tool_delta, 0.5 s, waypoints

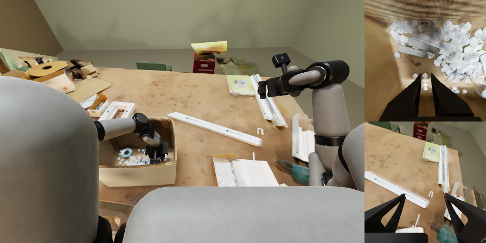R 366 315 492, 12 65 75, 98 -21 2, 89. L -115 625 344, 0 100 -10, -100 -1 -3, 22. Base. Camera 659, 0 72 70, 100 0 0

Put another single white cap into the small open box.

R500500500501501501500 L496500500500500500501 B500500500
